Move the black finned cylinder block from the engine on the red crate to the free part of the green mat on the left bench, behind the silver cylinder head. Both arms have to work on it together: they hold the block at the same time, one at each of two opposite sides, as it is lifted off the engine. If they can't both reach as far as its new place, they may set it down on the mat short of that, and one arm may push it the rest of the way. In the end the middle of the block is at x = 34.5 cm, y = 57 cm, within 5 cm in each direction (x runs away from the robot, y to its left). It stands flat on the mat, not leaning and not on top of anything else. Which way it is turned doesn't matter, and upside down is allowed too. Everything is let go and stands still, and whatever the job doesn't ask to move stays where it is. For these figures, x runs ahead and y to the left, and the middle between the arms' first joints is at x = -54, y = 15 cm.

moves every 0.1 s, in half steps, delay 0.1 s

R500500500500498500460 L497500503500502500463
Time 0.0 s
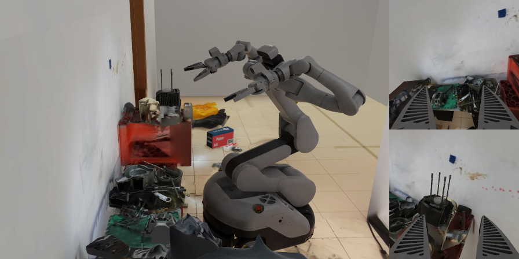C520 R491608780412534467456471585119e596608877 L538611653412536468477526594119e683606653

R500500500497498501460 L495502507500506500463
R499496502495496502460 L489502513499512502482e510516512
R499496502495492502460 L484500515499516504500e507526511
R499496504493490502460e492570493 L481508523499522504500
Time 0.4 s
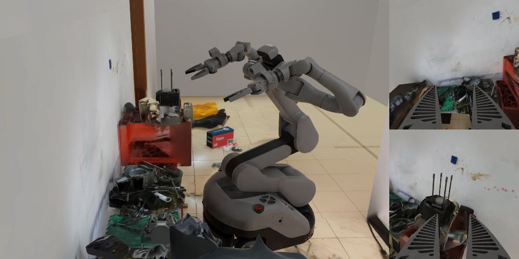C520 R491609779413533463453473584053e597613876 L536612655410536474483526595080e683609653

R499492504490488503460e485582488 L477504528499526504500
R499486504490486505473 L471498532498530506500
R498488506488484504495 L465498536497532508500
R498490506486484503500 L463498542499534508500
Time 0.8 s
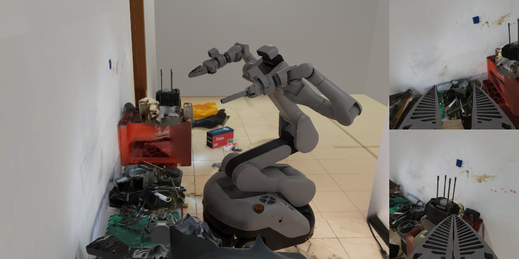C520 R491610779418531452445478580000e595628874 L530615663406535493503526596081e679619650

R499488504486484503500 L460498545499538508500
R497488503486482503500 L457498548497540509500
R496492505485480501500 L456496550497542509500e461534479
R492496505485482501500 L454496556491544512500e470510478
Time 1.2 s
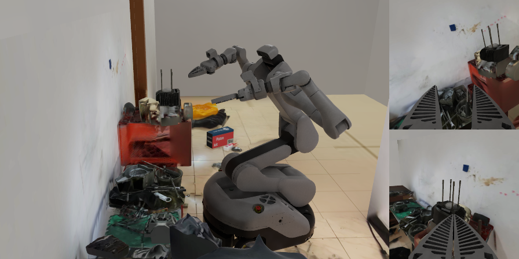C520 R491610778426525438434485573000e590644868 L521618673407531520529528591081e668632644

R488498504485482501500e497550469 L454508562488546510500
R486504503485482499500e513534477 L452508566483548513500
R484512503486482497500 L449506564479548518500
R480514503489484496500 L449508564475546521500
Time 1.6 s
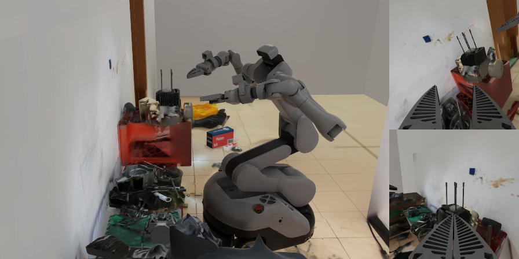C520 R489612778435520426424492565000e587654862 L511621686416527548555539574081e659630637

R476512502488486498500 L448508562474544525500
R472516500490488498500e502512490 L448506562471540528500
R471518502492490499500e502506494 L448504560469538531500
R471524504494492498500 L447502557469534533500
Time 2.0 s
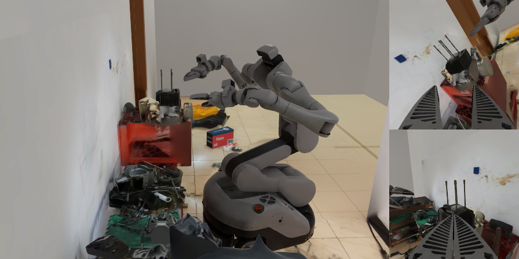C520 R484616778444515419418498557000e586658859 L500625700430525567566560546081e644619628

R471524502496494499500 L446498555466530534500
R470526502 L448498553465524536500
R468526501 L440478554464522546500e400580476
R470524502 L433468567461522554500e393614484
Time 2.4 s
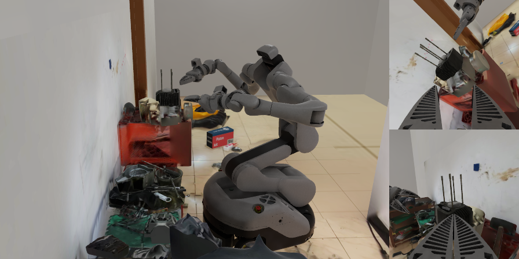C520 R478621778447514417416501554000e585659858 L492633709438527574561575524081e627609624

R472522500 L434462580465522553500e389602495
R472520500 L448452566475516544500
R472520500 L461480548479510533500
R476518502 L468492541481510527500
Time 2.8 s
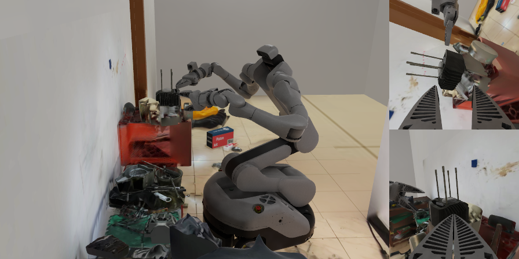C520 R472627778447514417416501554000e584660857 L481631721439526575537593497081e609625622

R478516501 L472494536482510525500
R481514499 L474494529485508522500
R485510501 L480494525489506517500
R489506502 L487494517493504512500
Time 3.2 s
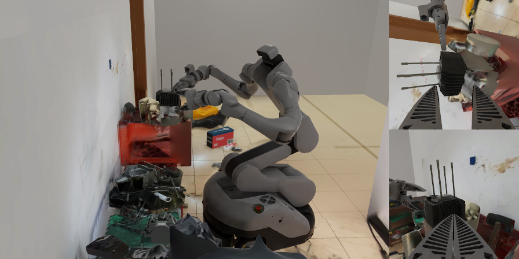C520 R468630778447514417416501554000e583661857 L475632728439526575521596484081e600629624

R491504501 L491494512495502509500
R496502500 L496496505
L499496502
hold
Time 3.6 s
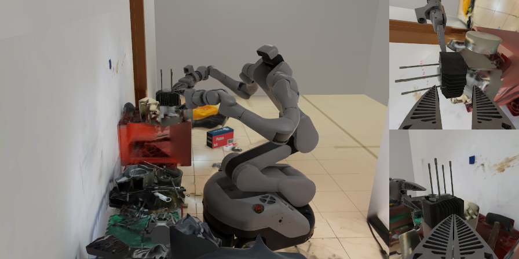C520 R467631778447514417416501554000e583661857 L474632729439525575516597481081e598630625

hold
R495502496 L493500506
R493504491 L487500512
R488504487 L480502518500502500500
R483506481502502501500 L475502521
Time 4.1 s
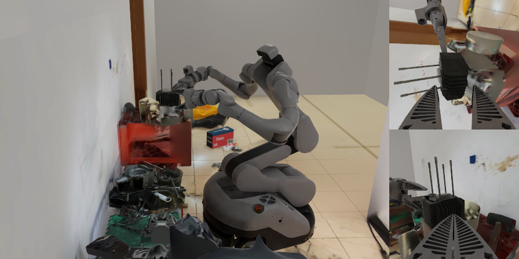C520 R466632776447514416415501553000e582661856 L472632731439525575516597480081e595631626

R482506480 L477502523
R485506477 L477504523
R488506481501502503500 L480504518
R488504485 L484502513
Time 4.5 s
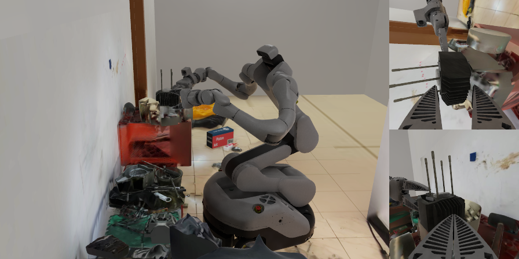C520 R463634772446515417416500554000e579662856 L468633736440525576515597480081e590633628

R491502488 L489504507
R493500491 L492504504
R497500490 L496504500500500500460
R501498492 L496504499500500500460
